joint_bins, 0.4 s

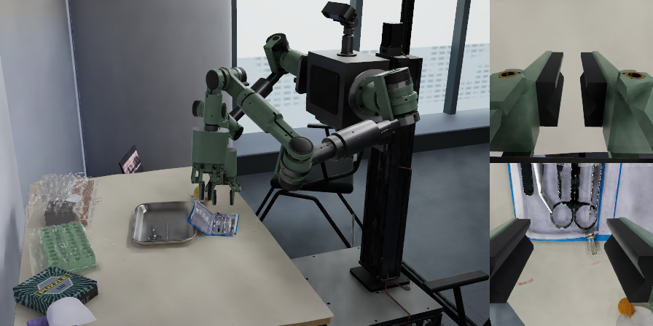R joints 155 -103 -112 -66 27 121 -16, 400 -21 63, 0 0 -100, 93 -37 -1, 49. L joints 12 66 -43 -84 -73 111 38, 547 278 235, 9 -4 -100, -97 22 -9, 12. Camera 943 1675 858, -32 -88 -34, -94 35 0

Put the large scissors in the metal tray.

125 129 127 129 127 123 129 195 128 128 128 128 128 128 128 47
